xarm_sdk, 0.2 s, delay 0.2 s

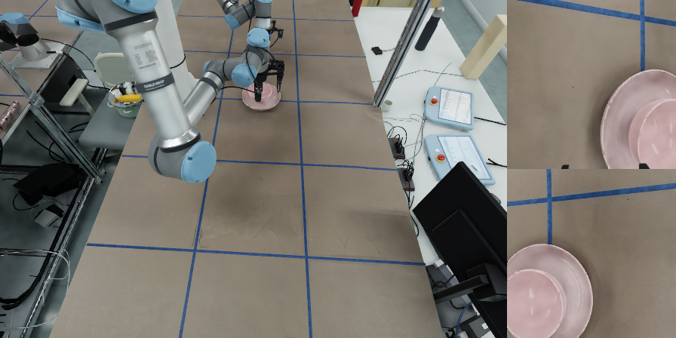R 399 -150 166, 0 22 -97, -1 -97 -22, 67. L 405 127 111, 0 -38 -92, -2 -92 38, 65. Camera 426 -1123 1004, -3 56 -83, 100 5 0
right.set_servo_cartesian([399.0, -149.9, 165.7, -167.0, 0.0, -0.6])
right.set_gripper_position(653)
left.set_servo_cartesian([405.1, 126.6, 110.9, 157.4, -0.3, -0.9])
left.set_gripper_position(628)

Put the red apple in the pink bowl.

right.set_servo_cartesian([398.7, -202.9, 216.9, -166.9, -0.1, -0.6])
right.set_gripper_position(850)
left.set_servo_cartesian([405.1, 149.5, 152.9, 157.4, -0.3, -0.9])
left.set_gripper_position(845)
